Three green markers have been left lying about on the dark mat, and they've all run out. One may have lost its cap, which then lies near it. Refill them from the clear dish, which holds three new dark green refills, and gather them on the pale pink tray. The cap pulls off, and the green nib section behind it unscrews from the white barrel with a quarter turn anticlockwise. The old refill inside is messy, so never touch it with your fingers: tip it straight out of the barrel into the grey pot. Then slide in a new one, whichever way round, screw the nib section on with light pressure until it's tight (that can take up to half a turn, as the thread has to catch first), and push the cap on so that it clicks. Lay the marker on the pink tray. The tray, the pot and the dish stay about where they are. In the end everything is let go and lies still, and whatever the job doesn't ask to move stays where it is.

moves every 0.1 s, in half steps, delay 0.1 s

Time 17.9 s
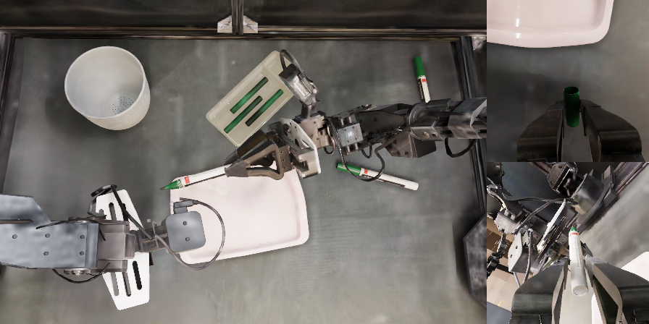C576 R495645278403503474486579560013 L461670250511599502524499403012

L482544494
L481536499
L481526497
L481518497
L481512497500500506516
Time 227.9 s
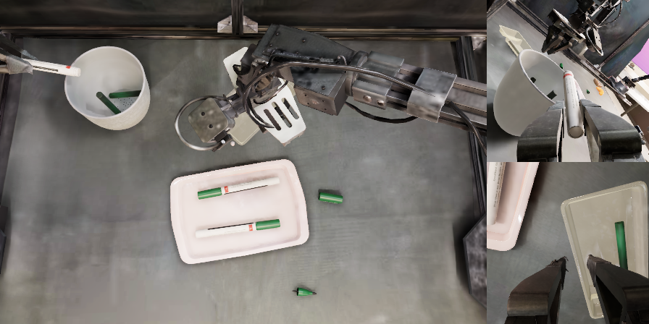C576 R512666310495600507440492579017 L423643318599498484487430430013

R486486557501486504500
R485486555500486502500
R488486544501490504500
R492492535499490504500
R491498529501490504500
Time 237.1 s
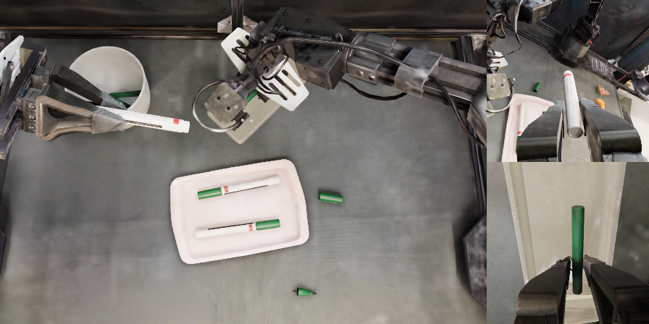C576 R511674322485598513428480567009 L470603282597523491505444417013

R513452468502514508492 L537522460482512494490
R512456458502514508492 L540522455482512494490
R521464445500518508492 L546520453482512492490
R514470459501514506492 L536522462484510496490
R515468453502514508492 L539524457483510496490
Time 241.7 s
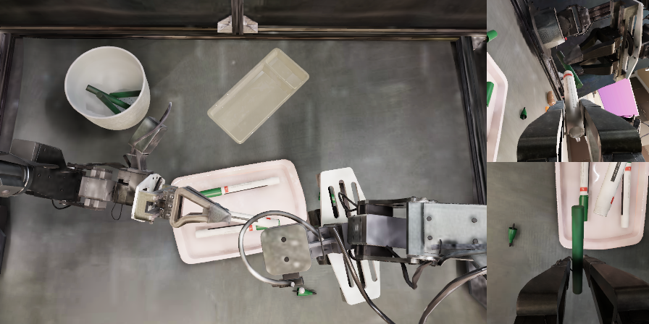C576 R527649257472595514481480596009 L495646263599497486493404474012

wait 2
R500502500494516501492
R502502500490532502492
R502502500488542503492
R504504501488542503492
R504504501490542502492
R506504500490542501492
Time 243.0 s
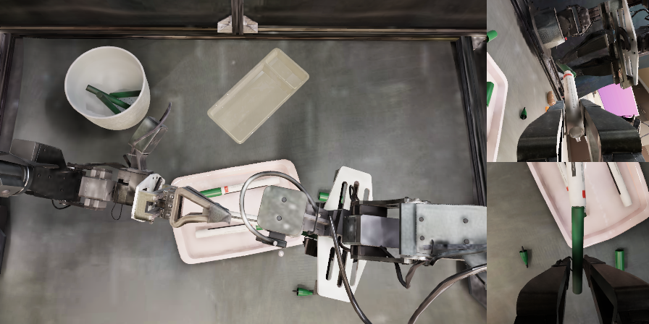C576 R526651256477596514522491597009 L495646263599497485494404474012

R490504501 L502496501
R490504501
R490504501
R490504501
R492506500
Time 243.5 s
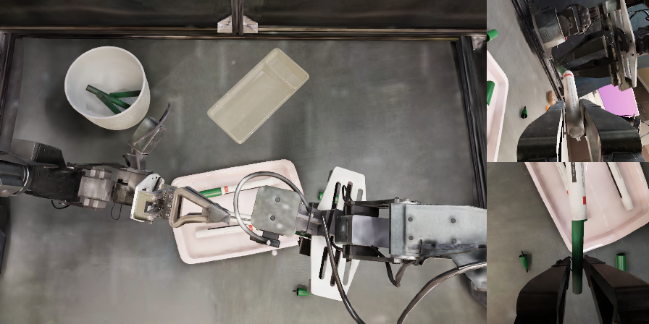C576 R524652257476596514522491597009 L495646263599497485494404474012

R494504500
R496502501
hold
hold
L502496501
R496500501
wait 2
R498494500498498490492
R498490500495498481492
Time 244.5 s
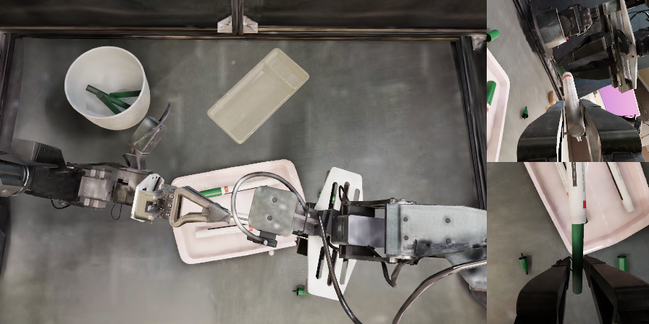C576 R524652257478596514522491597009 L495646263599498486494404474012

R498488500495500479492
R498486500494500477492
R500484500492500475492
R502484501492500475492
R499490504496492484492
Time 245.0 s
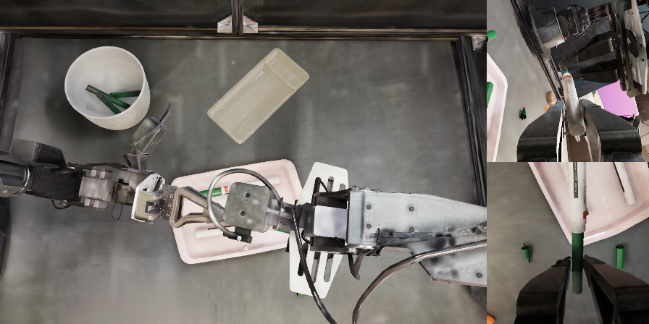C576 R523649257495600509519492598009 L495645263599497485493404474012

R496494509500484492492
R498496509501488498492
R496496507
R491496504
R489496507
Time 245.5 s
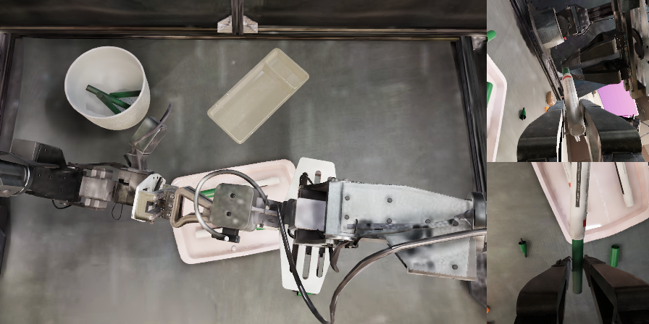C576 R521649258497600509514491599009 L495645263599497485493404474012

R489498505
R487496505
R489494505
R489496505
R487494505
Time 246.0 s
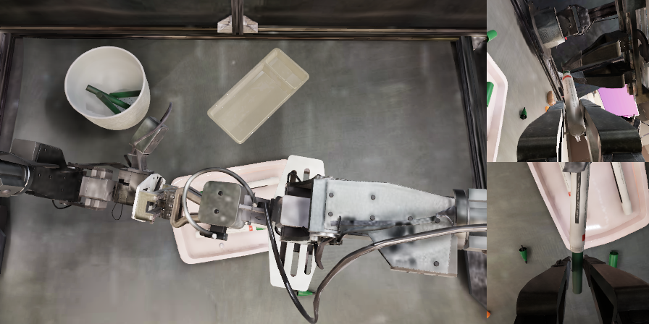C576 R518649258497600509514491599009 L496646263599497485493404474012

R487496505
R493496504
R499496502
R502496501
R502496501
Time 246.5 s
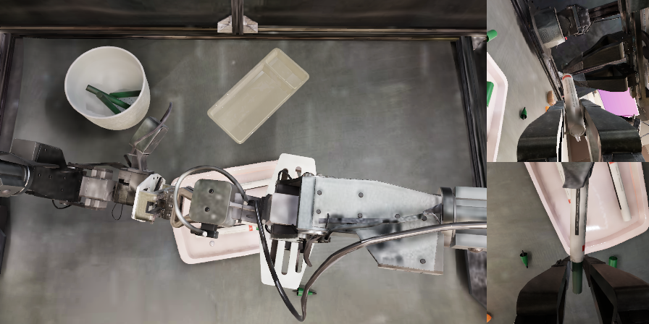C576 R516649259497600509514491599009 L495646263599497485493404474012

R502496501
R502496501
hold
R502496501
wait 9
R500498500500500500516
R500500500500500500516
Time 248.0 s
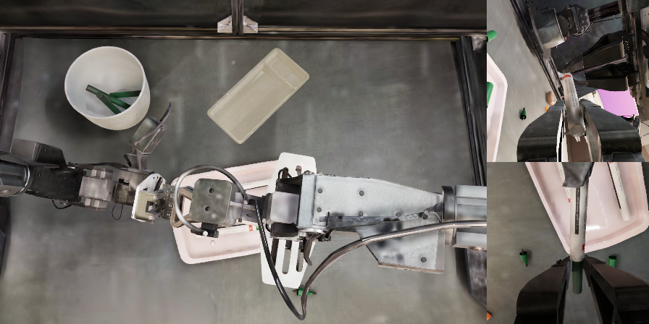C576 R516648259497600509513492599016 L495645263599497485493404474012

R500500500500500500512
hold
hold
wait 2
R509476494
R520450489
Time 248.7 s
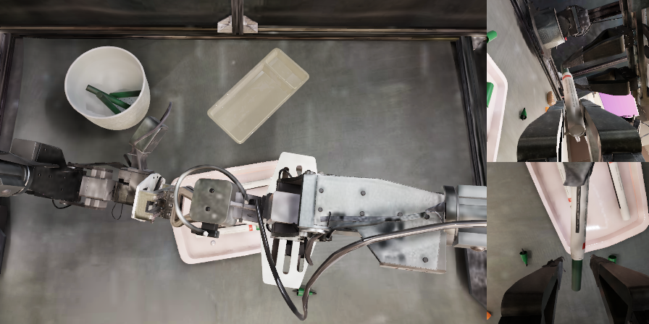C576 R517648259498600509513492599023 L495646263599497485493404474012

R529444468
R530450447500498500500
R528488433
R530524433
R525552444
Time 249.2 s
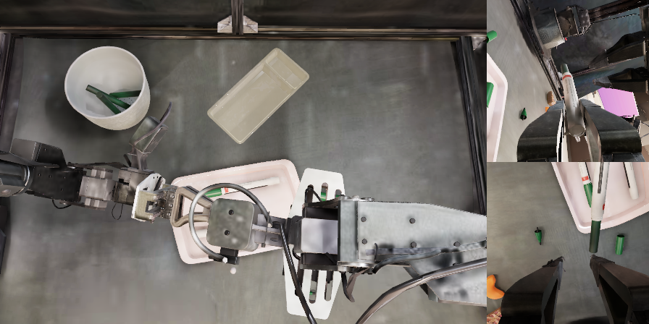C576 R523641249498600508513492599023 L495646263599497486493404474012

R521568453
R517574463501498498500
R515580463
R513558476
R511556479
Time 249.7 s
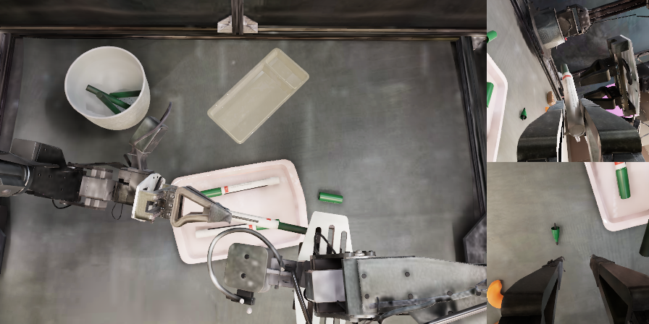C576 R526654241497600509512492599023 L495646263599497486493404474012

R512556483
R513558478499498494500
R510542483
R509538485
R509536487
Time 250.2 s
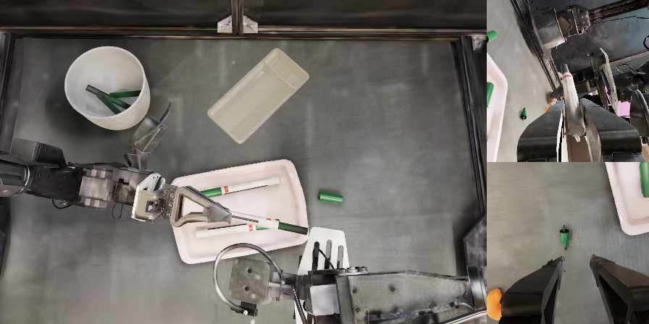C576 R527661238498600508511492599023 L495646263599497486493404474012

R511536487
R511532487
R511530487
R510530489
R508528490
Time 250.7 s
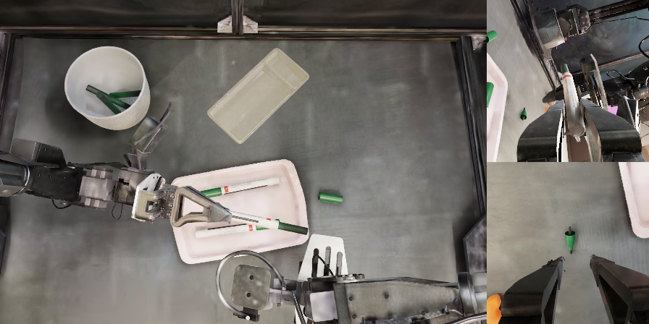C576 R528666236498600508511492599023 L495646263599497486493404474012

R510528491
R510524491
R507518494
R505512497
R507512496
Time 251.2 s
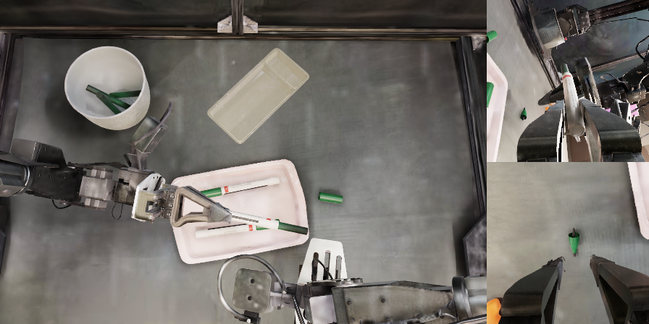C576 R528668235498600508511492599023 L495646263599497486493404474012

R507512496
R507512496
R506510499
R503506497
R502504500
hold
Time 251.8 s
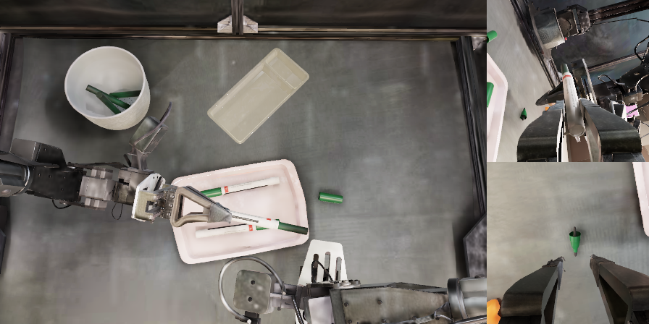C576 R529669235500600508511492599023 L495646263599497486493404474012

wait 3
R494522501500496500500
R491546504502492500500
R493550504502492500500
R495540503
R499528504
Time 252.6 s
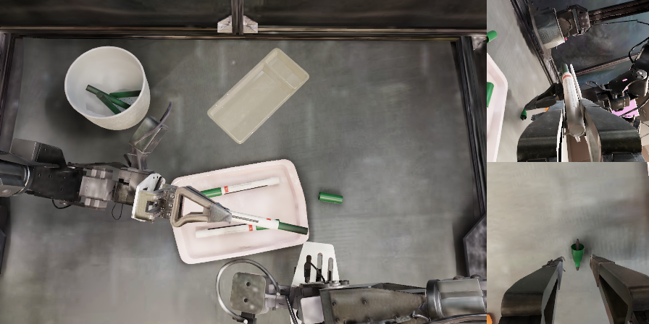C576 R528677235500600508508492599023 L495646263599497486493404474012

R499520502
R500510502
R500504502
R499504504
R500504502
R500504502500498500477
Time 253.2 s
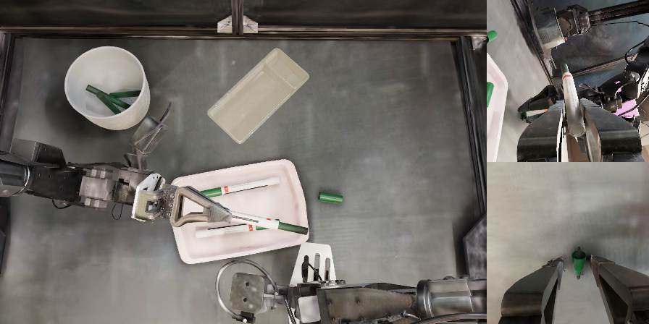C576 R528679235499600508508492599017 L495646263599497486493404474012

R501504504500498500477
R501504506500498500488
R501504506500500500491
R501504506500500498491
R500504506500500500491
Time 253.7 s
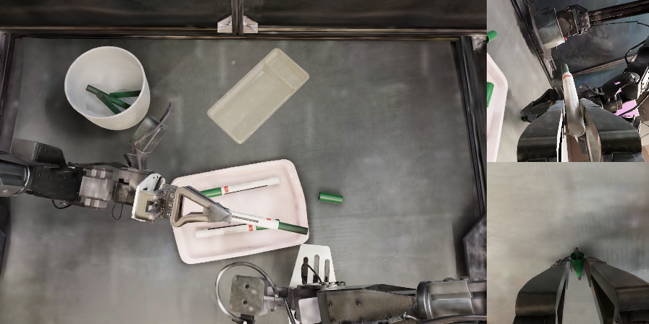C576 R528679234499600508507492599010 L495646263599497486493404474012

R501474506
R502444508
R503420512500498498491
R497404513
R505408528500500502491
R514414538500502502491
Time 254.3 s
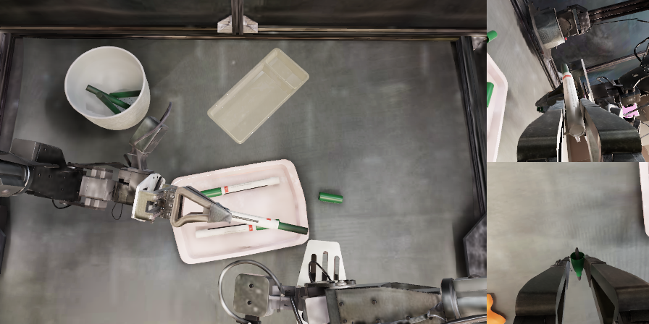C576 R531666236503600508505491599010 L495646263599497486493404474012

R525424549500504500491
R528430555498508500491
R534436560500510500491
R540442560500512498491
R525454558500512498491
